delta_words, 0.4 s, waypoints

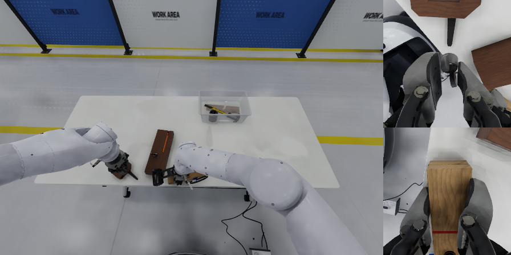R -87 792 236, -30 95 -6, -21 0 98, 39. L -306 701 257, -1 100 0, 53 0 85, 17. Camera 808, -1 83 56, 100 1 0

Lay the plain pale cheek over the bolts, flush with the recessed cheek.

R near 1 tipaway 0 open 15 L right 0 tipaway 0 close 17
